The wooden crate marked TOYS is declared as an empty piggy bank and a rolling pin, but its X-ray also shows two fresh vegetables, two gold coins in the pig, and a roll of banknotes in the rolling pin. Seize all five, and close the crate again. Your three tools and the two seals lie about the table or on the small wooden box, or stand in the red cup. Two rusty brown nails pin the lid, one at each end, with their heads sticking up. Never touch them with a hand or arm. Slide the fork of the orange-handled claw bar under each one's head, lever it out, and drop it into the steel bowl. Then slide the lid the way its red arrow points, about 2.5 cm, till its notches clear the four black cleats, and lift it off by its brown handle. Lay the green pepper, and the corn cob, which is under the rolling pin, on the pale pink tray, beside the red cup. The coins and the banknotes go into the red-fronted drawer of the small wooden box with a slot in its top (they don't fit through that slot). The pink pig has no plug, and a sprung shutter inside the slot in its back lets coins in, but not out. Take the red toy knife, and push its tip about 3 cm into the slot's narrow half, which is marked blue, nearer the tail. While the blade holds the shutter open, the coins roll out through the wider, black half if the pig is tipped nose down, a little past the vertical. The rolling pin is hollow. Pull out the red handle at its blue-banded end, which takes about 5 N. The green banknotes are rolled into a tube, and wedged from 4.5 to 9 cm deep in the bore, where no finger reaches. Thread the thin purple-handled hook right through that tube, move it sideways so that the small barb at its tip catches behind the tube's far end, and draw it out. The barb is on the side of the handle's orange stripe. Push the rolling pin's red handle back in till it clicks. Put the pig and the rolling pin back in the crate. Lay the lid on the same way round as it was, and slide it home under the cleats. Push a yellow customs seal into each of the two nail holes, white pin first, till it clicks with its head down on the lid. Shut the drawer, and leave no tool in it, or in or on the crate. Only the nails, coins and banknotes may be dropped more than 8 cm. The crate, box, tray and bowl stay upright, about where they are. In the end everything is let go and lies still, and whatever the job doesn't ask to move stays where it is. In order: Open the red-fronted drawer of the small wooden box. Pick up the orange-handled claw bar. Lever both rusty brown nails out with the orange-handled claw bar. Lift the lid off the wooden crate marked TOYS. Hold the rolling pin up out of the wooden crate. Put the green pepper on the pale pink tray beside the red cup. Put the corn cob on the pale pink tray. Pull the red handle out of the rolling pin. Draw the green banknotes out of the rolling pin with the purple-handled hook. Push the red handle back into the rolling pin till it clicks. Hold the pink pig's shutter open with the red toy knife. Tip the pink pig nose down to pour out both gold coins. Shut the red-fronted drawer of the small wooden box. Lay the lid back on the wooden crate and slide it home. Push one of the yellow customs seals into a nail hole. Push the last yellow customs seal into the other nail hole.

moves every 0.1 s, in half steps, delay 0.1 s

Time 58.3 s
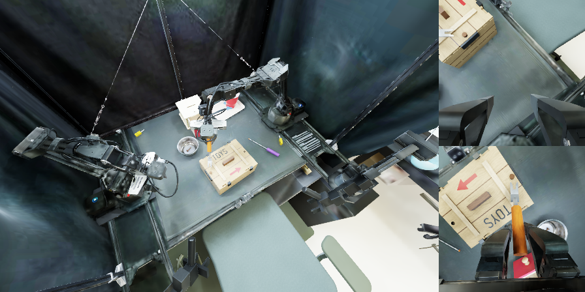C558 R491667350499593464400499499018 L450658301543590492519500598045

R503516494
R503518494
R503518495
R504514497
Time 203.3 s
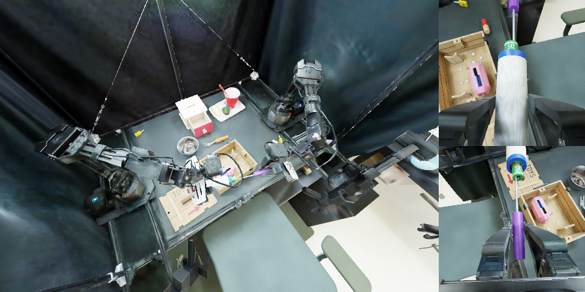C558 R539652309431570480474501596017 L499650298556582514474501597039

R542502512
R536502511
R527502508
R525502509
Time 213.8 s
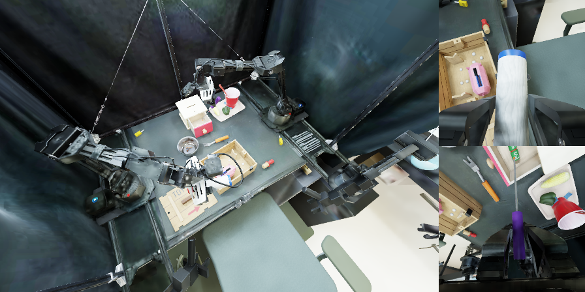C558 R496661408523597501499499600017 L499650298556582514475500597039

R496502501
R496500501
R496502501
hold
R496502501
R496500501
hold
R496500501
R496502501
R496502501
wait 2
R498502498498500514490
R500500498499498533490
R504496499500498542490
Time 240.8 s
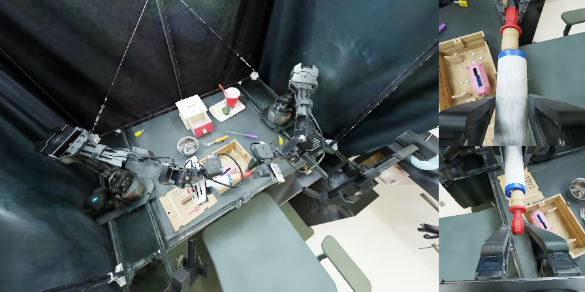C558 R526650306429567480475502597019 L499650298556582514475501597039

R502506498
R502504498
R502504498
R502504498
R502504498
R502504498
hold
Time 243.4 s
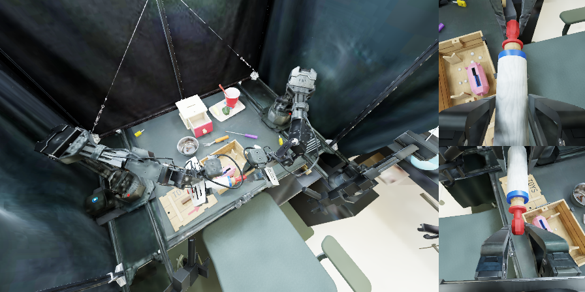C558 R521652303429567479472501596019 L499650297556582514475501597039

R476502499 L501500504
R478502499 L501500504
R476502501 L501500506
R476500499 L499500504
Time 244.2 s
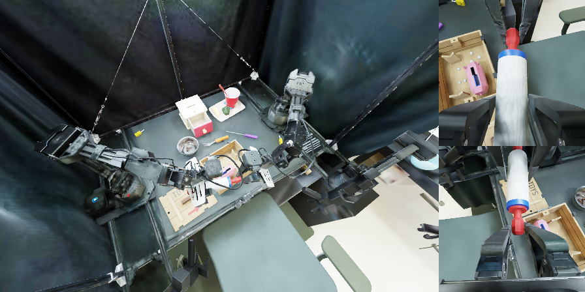C558 R517652302429567479472501596019 L499650296556582513476501597039

R500500500500500500490 L501498510
L502498512
L502498512
R492500499 L502498512
R488500498 L502498512
R486500498500502502490 L502498512
R480500499 L502498512
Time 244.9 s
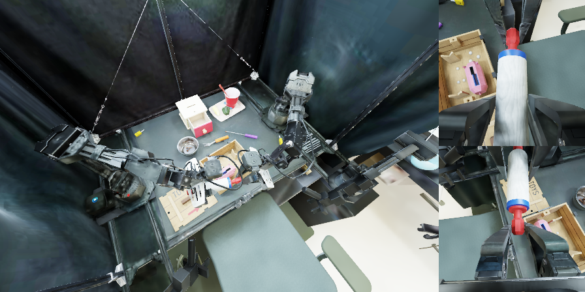C558 R517652301430568479472501596019 L499650296556582513476501597039

R474498500 L502498514
R470498500499502504490 L502498516
R466498503 L503498520
R462498503 L505496522
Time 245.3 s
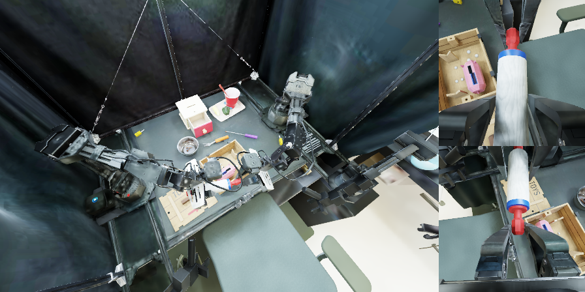C558 R517653300430568479472501596019 L498650294555582512477502597039

R500500500500500500490 L505494523
R500500500 L506494525504496497490
R496498503 L506494525504496497490
L506494525
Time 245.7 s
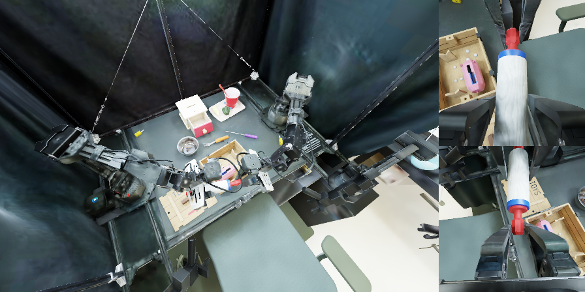C558 R517653300430568479472501596019 L498651294555583511477502597039

R492500499 L505494523
R486498498 L505494523
R482500499498502502490 L505494523504496497490
R477500497 L507494523504496497490
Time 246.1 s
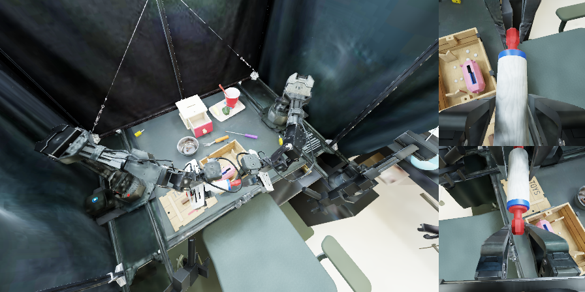C558 R517653299430568479472501596019 L498651294555583511477502597039

R471498498497502505490 L506494525504496497490
R468496500497502505490 L506494527504496497490
R462498501497502506490 L506494529506494497490
R458498502497504506490 L508494531506494497490
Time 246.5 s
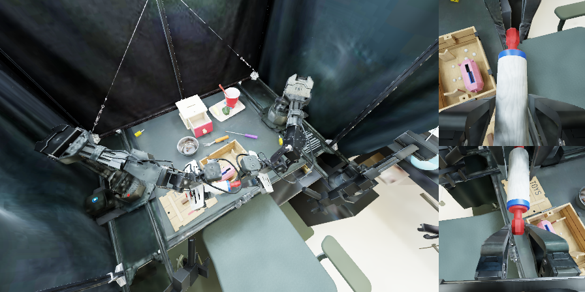C558 R516653298430568479472501596019 L498651293555583510478503597039

R454496502497504506490 L508492531506494497490
R500500500500500500490 L509492535506494497490
R500500500 L511490539505492495490
L511490539505492495490
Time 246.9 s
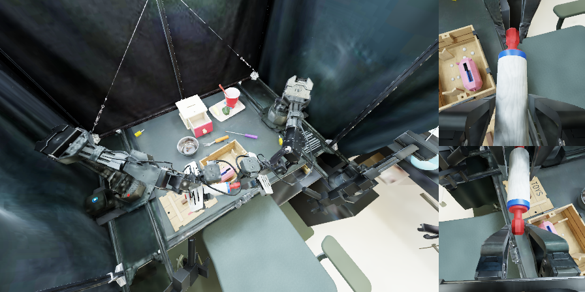C558 R516654297429568479472502596019 L497651292554583510478502598039

L511490539505494495490
L511490537505494495490
R496500499500500500527 L507496519502496498490
R496500499498500500527 L500500500500500500490
R496500499498500500521
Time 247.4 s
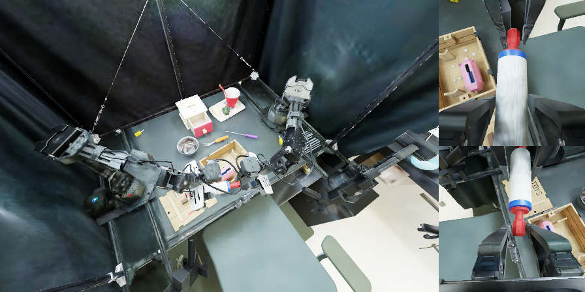C558 R516654297430568479473501596032 L498651294555583511477502597039

R496498503498500500505 L496502486
R497500505 L496502488
R497500505 L496502486
R518484512 L496500488
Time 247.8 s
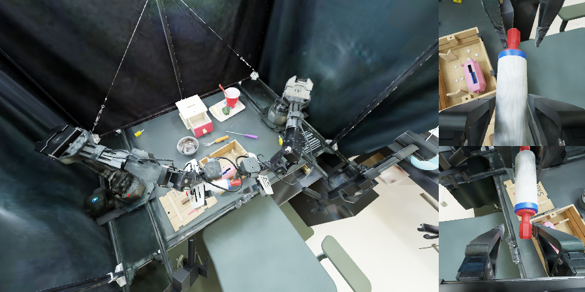C558 R516654296429567478472502596045 L498651295555583512477502597039

R539466517 L496502488
R547456532499504496500 L496500486
R552458541497504492500 L496502488
R535476562496506488500 L500518514498496502490
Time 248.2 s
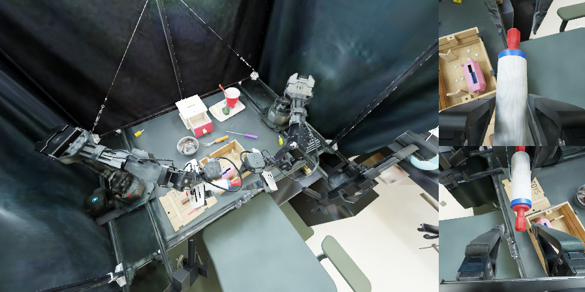C558 R520649300430568479473502596045 L498651295555583512477502597039

R516490574498508484500 L504532540501490504490
R505500582497510482500 L508542559501486504490
R495502567498508486500 L506536546501490504490
R496508569498508486500 L506536546501492504490
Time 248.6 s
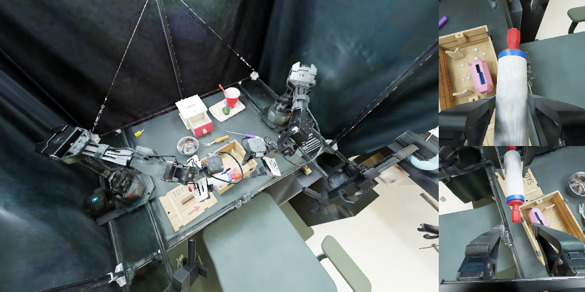C558 R523647311436574480477505597045 L499655302553583515471501596039

R499512577498508484500 L509536549500490502490
R498514587495510480500 L510540559500488502490
R497512565498508486500 L506530540500492502490
R495514565498508486500 L508528539500492502490
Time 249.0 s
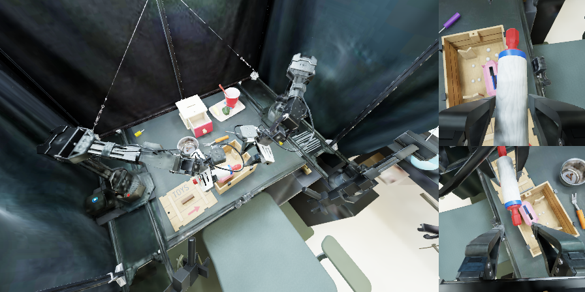C558 R522649323442579482482510598045 L501660313552583520464501593039

R500518571498508484500 L508532545500492502490
R500518585496510482500 L510540559500488502490
R497514563496508488500 L508530541500492502490
R499512535482530488500 L508530541500492502490
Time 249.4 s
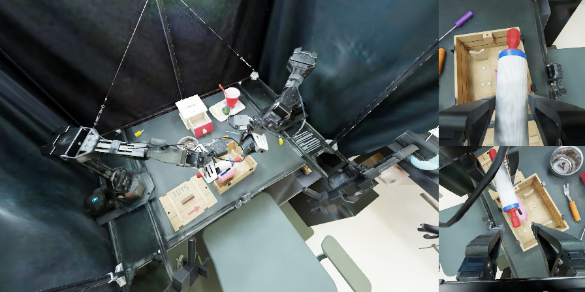C558 R522650334448583482488514598045 L503664322551583524457500590039

R506512511468554486500 L511534549498490502490
R505510507462564485500 L510538559498488502490
R505510507462568485500 L515536565500486502490
R505510505460572485500 L517534566500488500490
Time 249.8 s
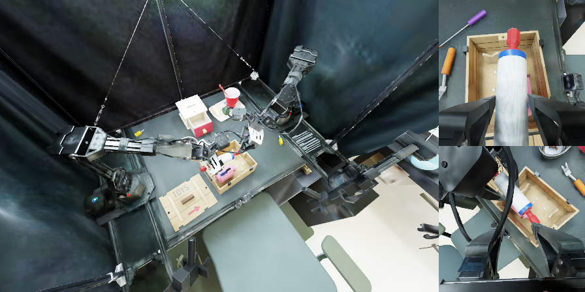C558 R522650336449584482521533592045 L505670333548583527451500587039

R503510508462568485500 L521528562500488498490
R503510508455578484500 L522532559499488496490
R503510508447592481500 L520540554500488498490
R505512507441600480500 L512550531500492498490
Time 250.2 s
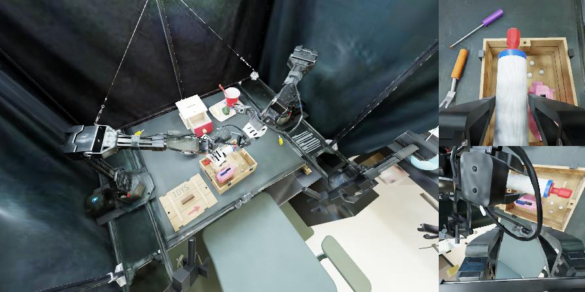C558 R522650336448584482564552556045 L507677345545583532443499582039

R503510508441602480500 L507554509
R503512508443602480500 L503538494
R505512505443600480500 L501520490
R507518535463566481500 L501508490
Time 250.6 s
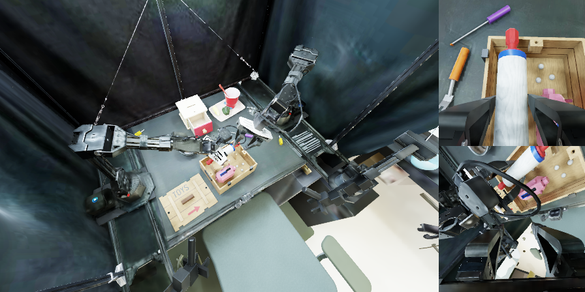C558 R521650336448583482585549481045 L508684349545583534441499581039

R509518533486526488500 L501506490
R504514526499508494500 L499506490
R502516514501504496500 L501504490
R505518509 L499504490
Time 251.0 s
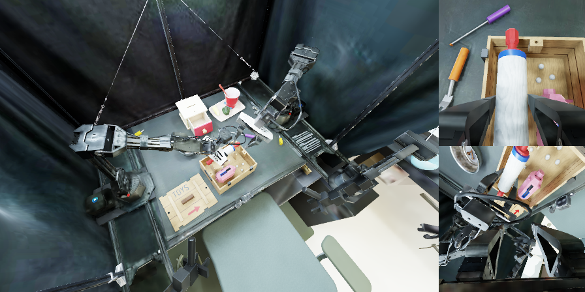C558 R522650339449584482582541459045 L508684349545583534441499581039

R503516510 L499504490
R503514508 L499504490
R503516508 L501504490
R501514508 L499504490
R501514508 L499504490
R501514508 L499504490
R501514510 L499504490
R501514510 L499504490
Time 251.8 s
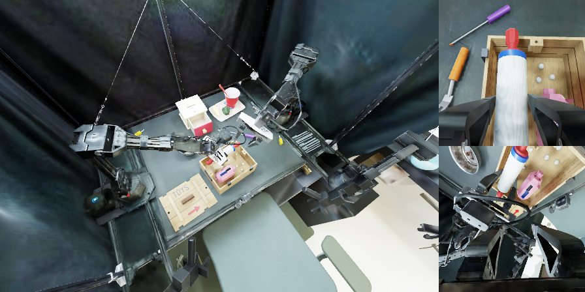C558 R522651340450584482582540459045 L508684349545583534441499581039

R503510508 L501502490
R503510504 L501502492
R503510504 L501500494
R503512506 L501502494
R503510506 L501500494
R503510506 L501500496
R503508506 L501500494
R503510504 L501500494
R503510506 L501500496
R503508504 L501500496
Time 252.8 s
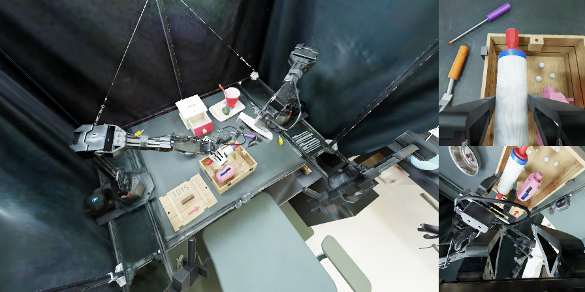C558 R522652340450585483582540459045 L508685349545583533441500581039

R503508504 L501500496
R503508504 L501500494
R503506504 L503498495
R501506504 L503498495
R503504504 L501498496
R523480535 L507468491500504500490
R544452567502502498500 L510440486
R549446576499504496500 L512462488
R543458573 L511496490
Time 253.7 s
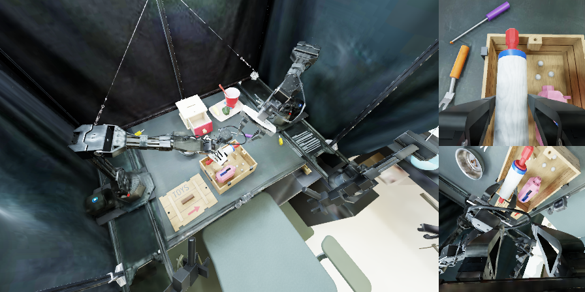C558 R526646347450585483581539457045 L508682348543584533442499581039

R535470566501504496500 L505524495500502498490
R524480573499508496500 L501524496
R521488578495512495500 L499514496
R515494577495514495500 L499504496
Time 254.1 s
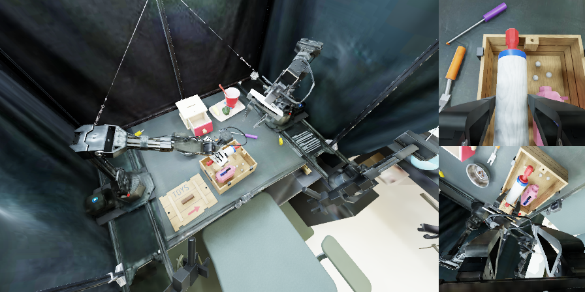C558 R532638359450585482580537453045 L509684347544584532442499582039

R511502575493518495500
R505512578493520495500
R501514583491522495500
R501516583489522493500 L501502496
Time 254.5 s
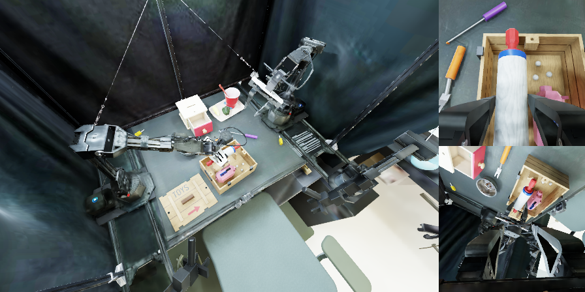C558 R534636374449584482575533443045 L508684347544584532442499582039

R501516581489522493500
R499516579489522493500
R499518549495514495500
R499516549495514495500
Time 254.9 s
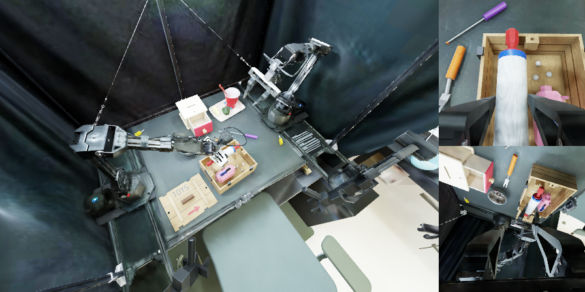C558 R534636389448583482566526430045 L508685347544584532442499582039

R502516558493516493500
R499516579489522493500
R499518581487524492500
R499518579487524492500
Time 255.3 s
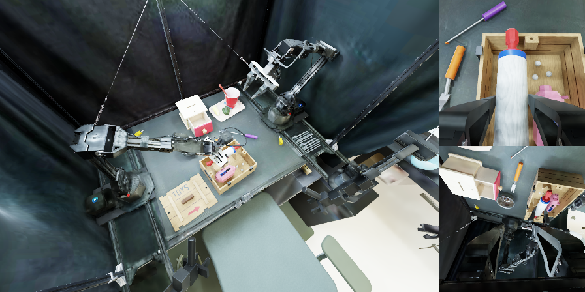C558 R534636400447583482559521422045 L509685347544584532442499582039

R499516577487522492500
R499518577487522492500
R497518579484524490500
R496518575484522490500
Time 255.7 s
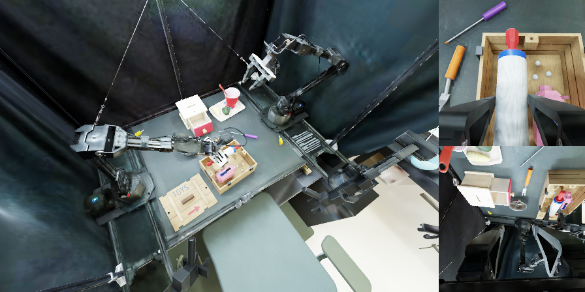C558 R534636415445582484547515413045 L509685347544584532442499582039

R490528574485522492500
R484540571485520492500
R479542564485520492500
R472554558485518494500
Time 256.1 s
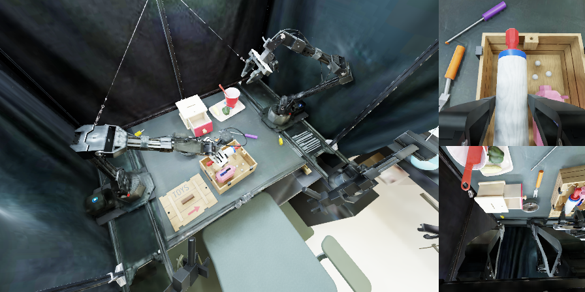C558 R533638429444582486535508407045 L509685347544584532442499582039

R467560555488516498500
R465564553488516498500
R463568554488516498500
R463572552490516499500
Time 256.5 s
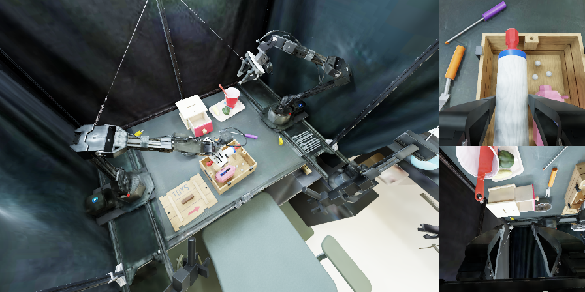C558 R528646439442581488525504403045 L509685347544584532442499582039

R463574552490516499500
R463572552490516499500
R463572552490518499500
R466568547490516499500
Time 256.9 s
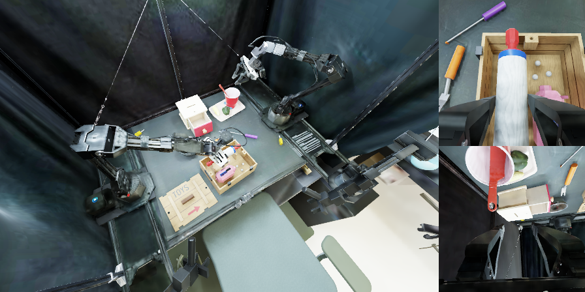C558 R522656448439579491515501401045 L509685347544584532442499582039

R476552532492510499500
R482546527492508499500
R483544525492508499500
R485542524494508499500
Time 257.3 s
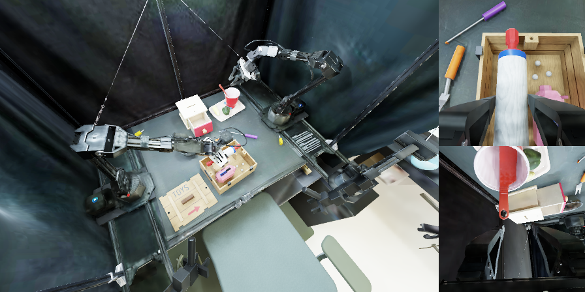C558 R517663455438578493509499400045 L509685347544584532442499582039

R487536520494508499500
R490532516494506499500
R491528511494506499500
R491528511494506499500
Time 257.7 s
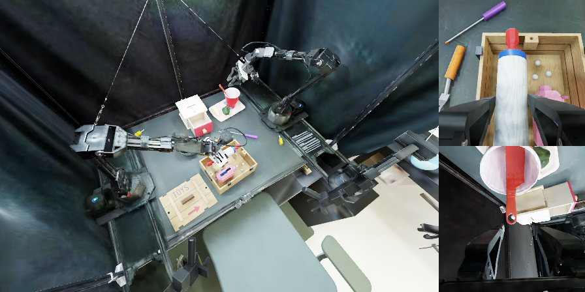C558 R515667458436577495505497400045 L509685347544584532442499582039

R493526509496504499500
R493526509494504497500
R495526509494504497500
R497522506
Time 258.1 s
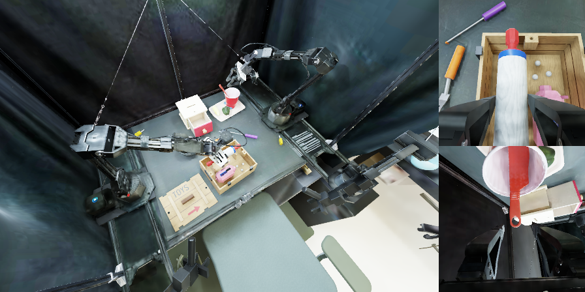C558 R514669460436577495503496400045 L509685347544584532442499582039

R498516502
R500516498
R500514500
R500514498
R500514498
R500514498
R500514498
R500514498
R500512500
R502514498
R500514498
R502514498
R500514498
R500512498
R500512498
R500512498
R502512498
R502514498
R500510498
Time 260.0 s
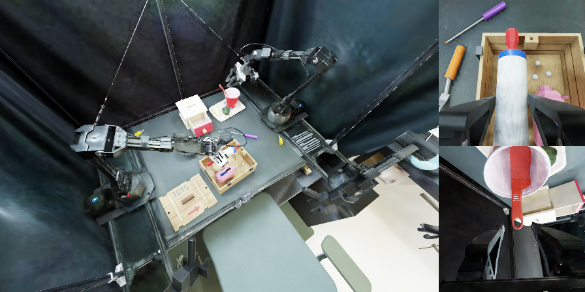C558 R513670461436577495502495400045 L509685347544584532442499582039

R500508500
R500506500
R500506500
R502506500
R502504500
R502506500529466502500 L500514502500500498490
R500504498557430504500 L501526504
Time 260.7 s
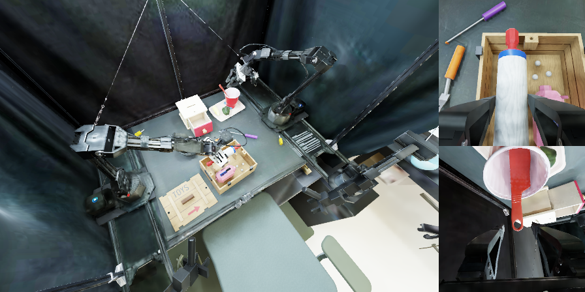C558 R513671461437577495505498400045 L509685347545583532442499582039

R500504500571412504500 L497540505502500498490
R500504502574410506500 L493548505
R498502502576410506500 L492550503
R498500502574410506500 L492550501
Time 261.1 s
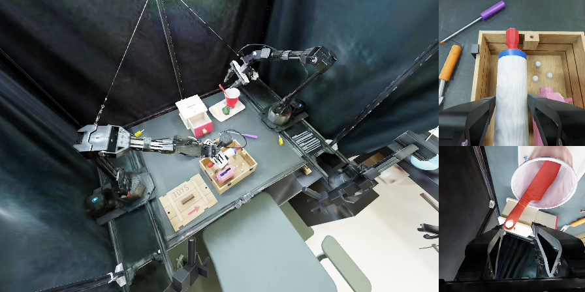C558 R514672461437577495554540426045 L510689347547582533442500582039

R496498503576408508500 L492550501
R496498503576408508500 L492550499
R495496505576410508500 L490536499
R494496503576410508500 L492522499
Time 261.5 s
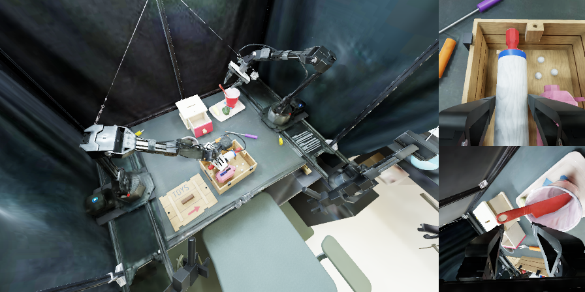C558 R514672461436577495577563495045 L510696347547582533442500582039

R494494503576408508500 L492516501
R492494503576408508500 L490516501
R492492501576408510500 L490514499
R492492501576408510500 L492514499
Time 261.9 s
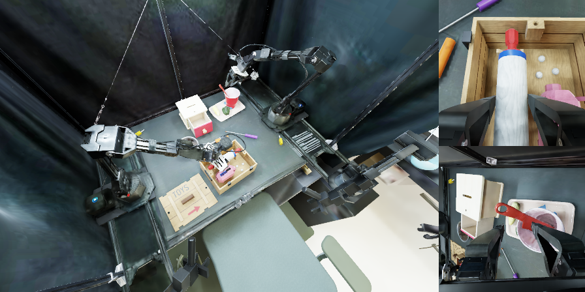C558 R514673461436577495556550566045 L510696347547582533443500582040

R490490501576408510500 L492514499
R490490499576408510500 L490516499
R484488498549444505500 L490516499
R479486495522478501500 L492514499
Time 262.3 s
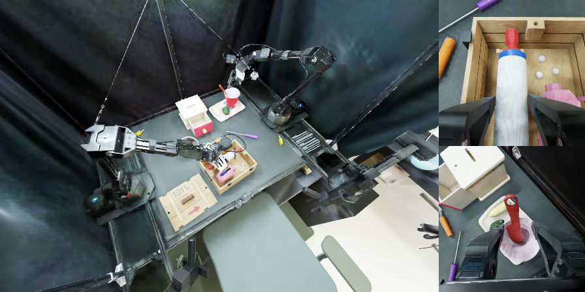C558 R514673462436577495505511599045 L510696347547582533443500582040

R477490493510496497500 L492514499
R477494495508500497500 L492512499
R475504497 L492514499
R471512496502500500500 L492514499
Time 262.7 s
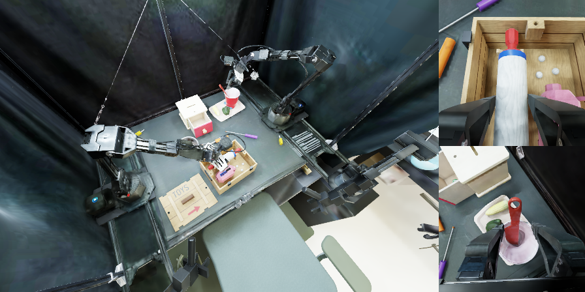C558 R512673461438579498500503600045 L510696347547582533443500582040

R478508499 L492512499
R477508497 L494512499
R477508497 L492512499
R477508497 L494512499
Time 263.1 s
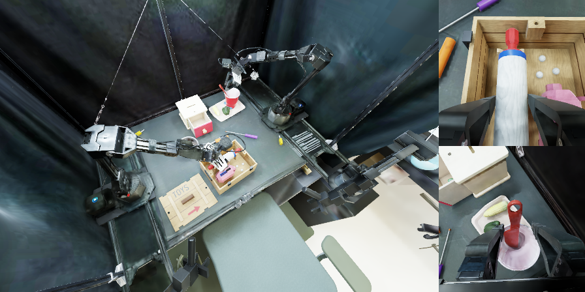C558 R510676461440580498501503600045 L510697347547582533443500582040

R483504496 L492512499
R483504496 L492512499
R483508494 L492512499
R483508492 L492512499
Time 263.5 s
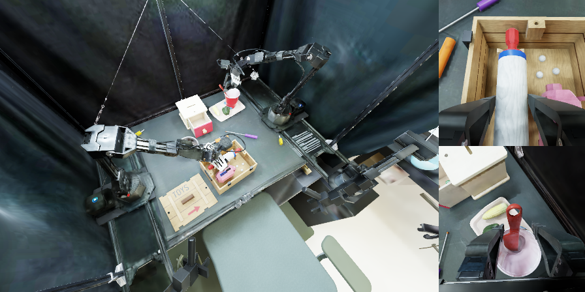C558 R508678461439579499501503600045 L510697347547582533443500582039

R483510494 L492512499
R487508494 L494510497
R489502495 L495508497
R491500493 L495506497
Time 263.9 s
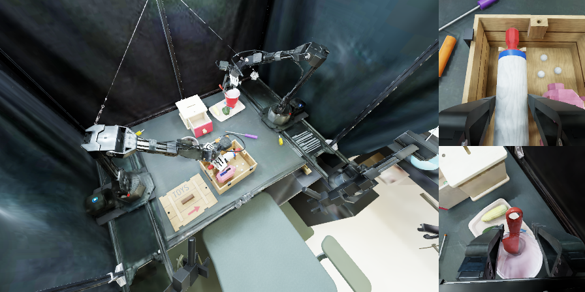C558 R506680462439579499501503600045 L509697348547582533442500582039

R493498493 L497506496
R493496493 L495506497
R493496495 L497506496
R493496495 L495506497
R493496495 L497506496
R493496493 L495506497
R493496495 L495506497
R493496495 L495506497
R493496495 L495506497
R493496495 L496506499
R493496495 L495506497
R493496495 L495506497
R496496499 L495506497
